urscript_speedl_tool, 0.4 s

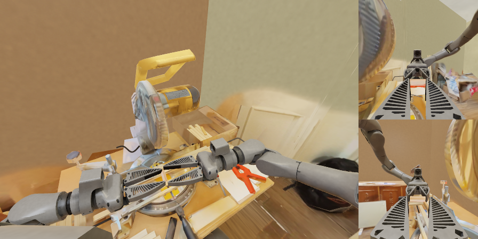R -32 415 300, -95 0 -31, -31 0 95, 53. L -65 414 287, 95 0 31, 31 0 -95, 38. Base. Camera 636, 0 55 84, 100 0 0

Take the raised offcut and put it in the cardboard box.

speedl(in_tool([-0.008, -0.010, 0.016, 0.01, 0.02, -0.01]), a=5) # right
rq_move(163) # right
speedl(in_tool([0.000, 0.000, 0.000, 0.00, 0.00, 0.00]), a=5) # left
rq_move(185) # left
set_base([0.000, 0.000, 0.000])
